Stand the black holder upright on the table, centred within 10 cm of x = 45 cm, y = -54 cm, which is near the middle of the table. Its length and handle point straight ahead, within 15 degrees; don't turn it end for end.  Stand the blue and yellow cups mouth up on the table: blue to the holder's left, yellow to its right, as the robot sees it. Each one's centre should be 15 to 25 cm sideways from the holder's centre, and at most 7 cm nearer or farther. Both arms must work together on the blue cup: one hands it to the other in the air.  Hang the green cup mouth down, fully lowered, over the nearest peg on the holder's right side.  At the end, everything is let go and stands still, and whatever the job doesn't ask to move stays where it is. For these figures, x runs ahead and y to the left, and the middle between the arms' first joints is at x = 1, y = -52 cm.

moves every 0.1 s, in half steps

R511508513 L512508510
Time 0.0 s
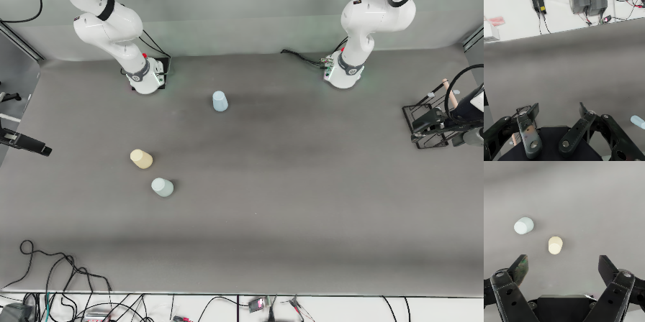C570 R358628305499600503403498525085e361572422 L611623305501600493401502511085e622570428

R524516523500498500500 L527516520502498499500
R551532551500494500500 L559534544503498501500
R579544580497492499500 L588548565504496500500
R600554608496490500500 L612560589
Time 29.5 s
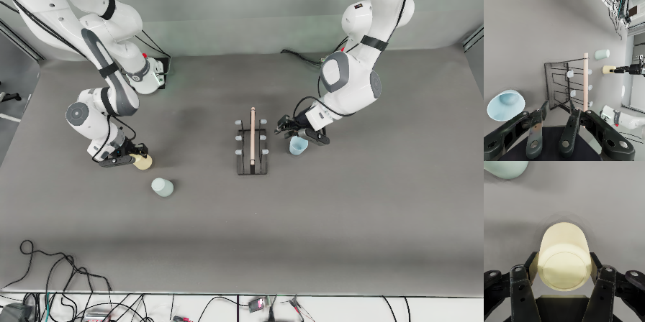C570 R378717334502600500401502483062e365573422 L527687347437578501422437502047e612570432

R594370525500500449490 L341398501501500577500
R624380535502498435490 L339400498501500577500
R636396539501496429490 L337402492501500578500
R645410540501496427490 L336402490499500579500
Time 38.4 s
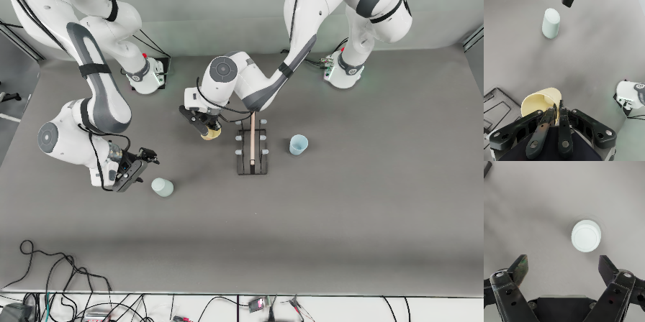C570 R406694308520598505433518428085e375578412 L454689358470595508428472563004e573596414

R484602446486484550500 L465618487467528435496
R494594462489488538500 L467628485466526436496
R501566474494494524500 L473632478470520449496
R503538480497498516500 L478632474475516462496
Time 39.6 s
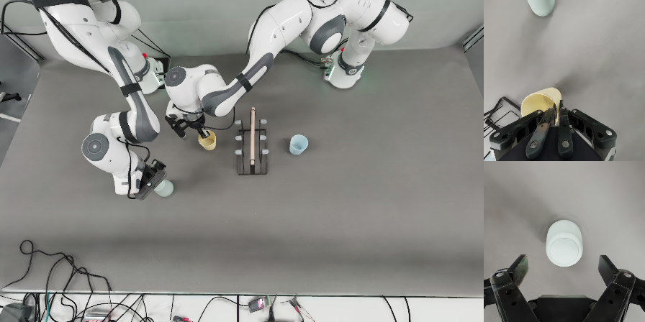C570 R405708302499600499436499423085e384584406 L450713357504600495435506576004e554626414

R496500500 L507530491493502492496
R496496501 L500524496494500496496
R497494503 L499514496
R500496506 L499504496
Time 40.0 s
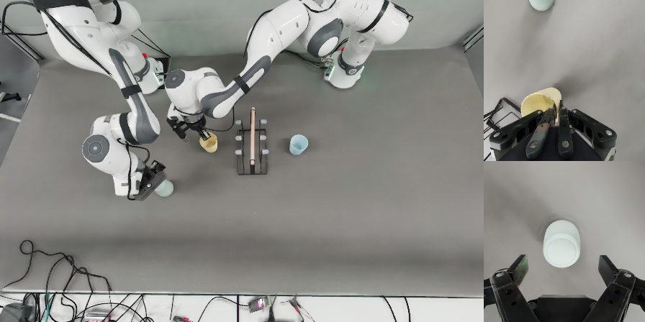C570 R404708302499600499436499423085e384585405 L450717357506600492435510576004e553629415

R500496506 L499496496
R500496506 L501492497
R500496506 L502494499
R501496504 L503498501
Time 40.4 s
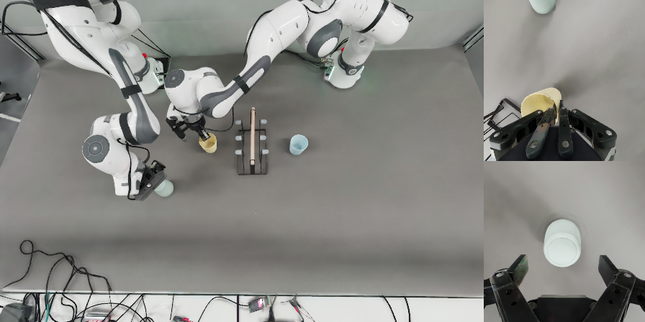C570 R404708302499600500436499423085e384585405 L450716356506599492435510576004e552630415

R501496504 L503498503
R501496504 L503500503
R501496504 L503500503
R501496504 L503500503
R501496504 L503500503
R501498504 L503500503
L503500503
L503498503
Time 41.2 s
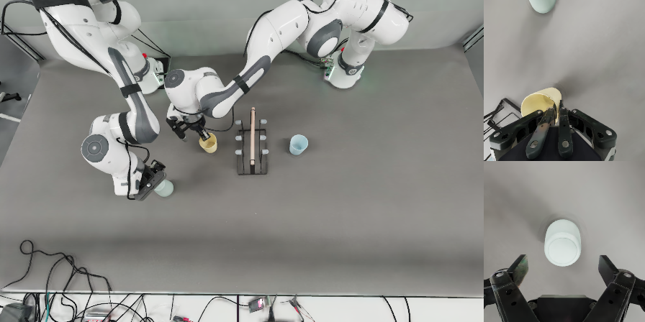C570 R404708302499600500436499423085e384584405 L450716356506599492435510576004e552629415

hold
R499502503
L503496501
hold
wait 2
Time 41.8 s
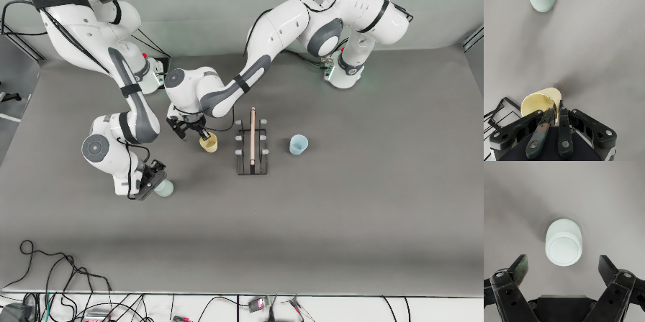C570 R404708303499600500436500423085e384584405 L450716357506599492435510576004e553629415

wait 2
L497502499
L497502499
L495502498
R502514499 L495512498
R502526499 L495520498
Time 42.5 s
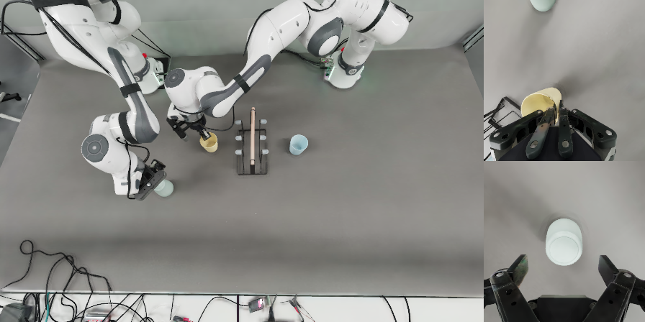C570 R404708303499600501436500423085e383584405 L451716357507599492435510576004e553628415

R501544497 L495526498
R501560491 L495530498
R503574486 L495532498
R504582482 L494532496
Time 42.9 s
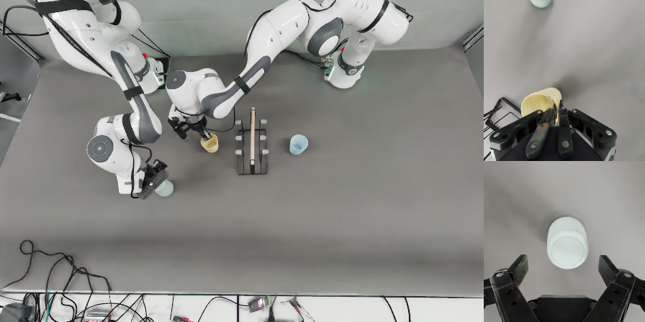C570 R404714305499600501436500423085e384585404 L451719357507599492435510576004e553628415

R506580481 L492526496
R508574480 L492518495
R508554480 L492514495501500502540
R509536479 L492510495501500502540
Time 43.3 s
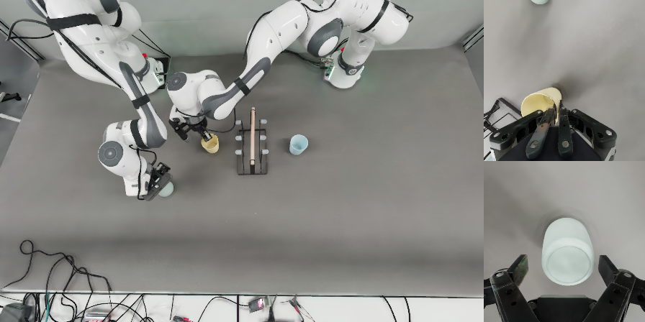C570 R404722305497600501436499423085e386588401 L451720357507599492435510576009e553629415

R509522479 L492510495501500502540
R509516479 L492510495501500502531
R509514479 L492510495501500502519
R509514479 L492510495501500502506
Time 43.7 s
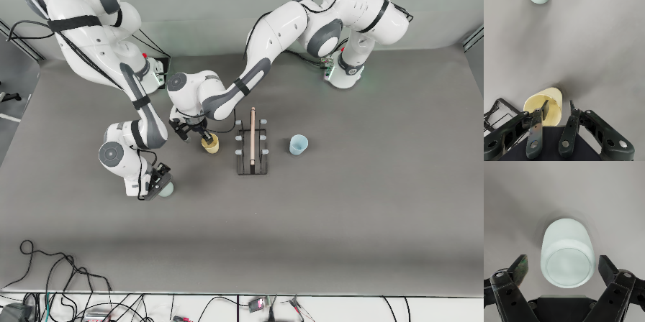C570 R404722304498600500436499423085e386589400 L451721357507599492435510576046e552630415

R509514479 L492506495
R506514483 L494504496
R504512488
R502506493
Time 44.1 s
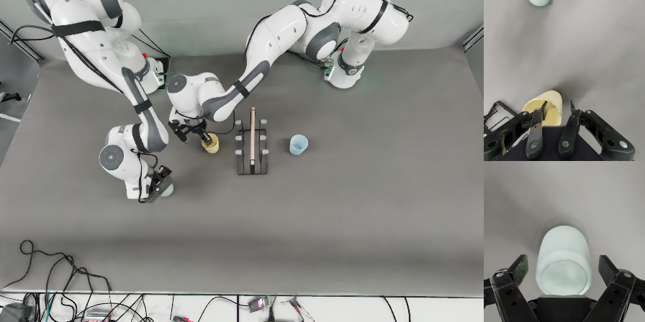C570 R405724302499600500436500423085e387591399 L450722356506599492435510575047e552632414

L501496504
R498496501 L504496505
R497494503 L505498507
R498494505 L505498507
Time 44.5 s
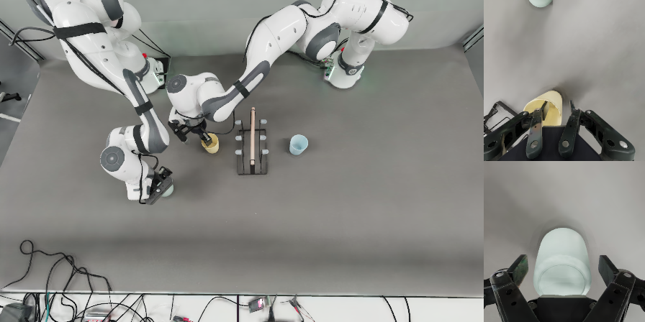C570 R405725301499600500436499423085e387591398 L450722356506599492435510575047e552632414

R498494505 L505498507
R498494505500500500460 L501478508
R500496504500500500460 L499458509
R500496506500500500460 L503418509502500499539
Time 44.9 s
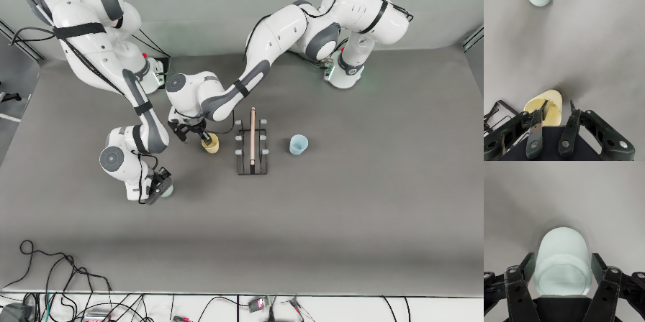C570 R405725301499600500436499423067e387591398 L450719356506599492435510575047e552631414

R500496506500500500460 L508386510500500500539
R500496506500500500460 L542378504500496500538
R500496506500500500460 L577384499503494501526
R500478506500500500460 L626400494504488499513
